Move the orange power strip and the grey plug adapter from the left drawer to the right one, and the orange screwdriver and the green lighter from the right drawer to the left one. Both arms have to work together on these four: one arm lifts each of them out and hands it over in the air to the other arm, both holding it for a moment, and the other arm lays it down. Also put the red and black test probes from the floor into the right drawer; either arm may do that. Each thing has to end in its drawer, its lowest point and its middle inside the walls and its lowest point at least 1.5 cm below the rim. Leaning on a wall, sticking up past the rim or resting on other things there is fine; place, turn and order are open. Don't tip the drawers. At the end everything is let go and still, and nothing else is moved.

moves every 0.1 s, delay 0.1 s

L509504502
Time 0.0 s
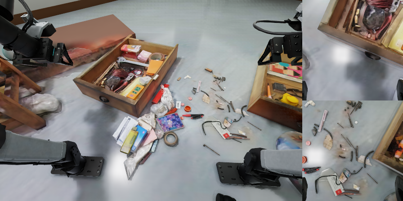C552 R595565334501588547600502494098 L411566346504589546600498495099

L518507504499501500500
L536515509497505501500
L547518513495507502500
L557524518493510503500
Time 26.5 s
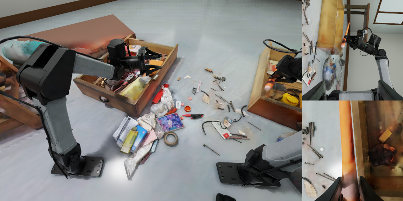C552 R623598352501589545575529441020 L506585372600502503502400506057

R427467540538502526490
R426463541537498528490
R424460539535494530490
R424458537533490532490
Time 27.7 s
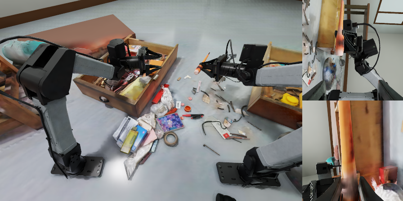C552 R551596375427526563520596483020 L506585372600502503502400506057

R428456511511471521490
R438455507512474515490
R447460503511478511490
R462468500509485507490
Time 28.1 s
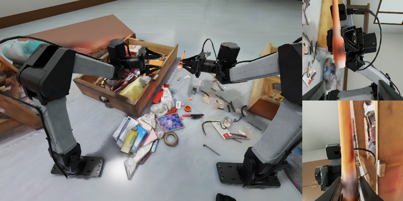C552 R529592380409510541504599487020 L506585372600502503502400506057

R472475499508490505490
R484479498507494503490
R492480499507496503490
R496480499507497502490
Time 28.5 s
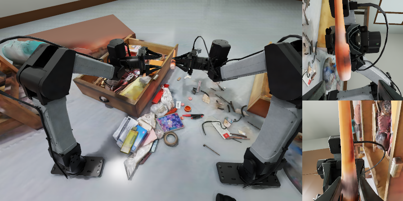C552 R521590380406506533502599488020 L506585372600502503502400506057

R497481500507498502490
R497481500507498502490
R497482500507498502490
R497483500506498502490
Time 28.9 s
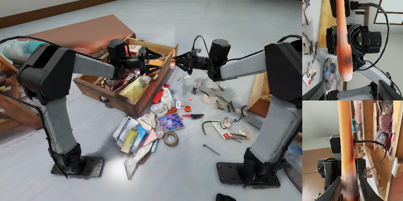C552 R520589380406505533501599490020 L506585372600502503502400506057

R498488499504498501490
R498494498
R499498498
R499499499
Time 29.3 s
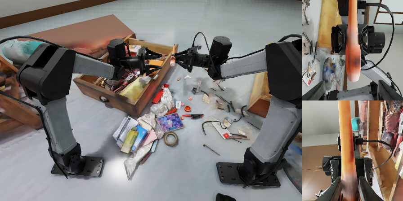C552 R520586380405502531500600494020 L506585372600502503502400506057

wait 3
L507499498
L515499496
L525499495499499500500
L534498494498500500500
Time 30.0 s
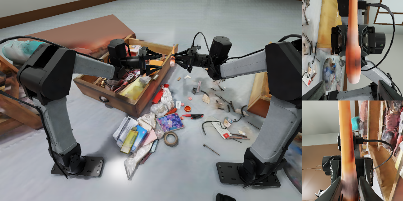C552 R520586380405502531500600494020 L508585371600502503502400506057

L533497496
L527497499
L519498502498497500500
L516498503498497500500
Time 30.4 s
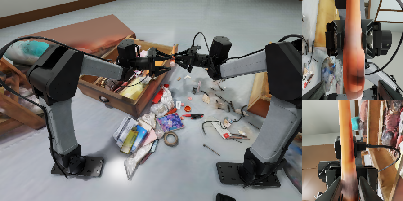C552 R520586380405502531500600494020 L518585369600502502502400506057

L511498503
L507498503
L503498502
L502498502
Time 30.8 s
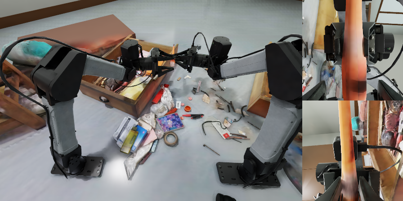C552 R520586380405502531500600493020 L520586369600502503502400506057

L502497501
L502497501
L502497501
L502498500
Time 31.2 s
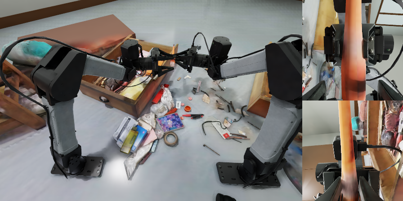C552 R520586380405502531500600493020 L521585369600502504502400507057

hold
hold
hold
hold
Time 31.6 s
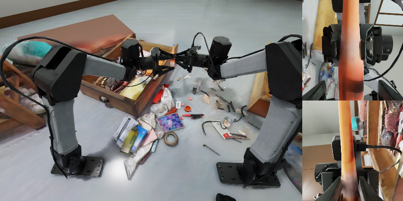C552 R520586380405502531500600493020 L521585369600502504502400508057

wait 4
L500500500500500500460
L500500500500500500460
L500500500500500500461
L500501500500500500478
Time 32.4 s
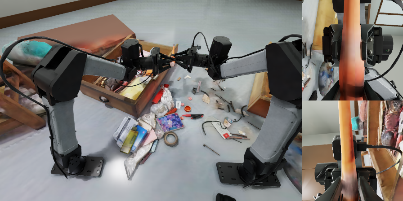C552 R520586380405502531500600494020 L521585369600502504502400508023

L500501500500500500479
L500501500500500500479
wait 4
R500499500500501500520
R500499500500500500520
R500499500500500500517
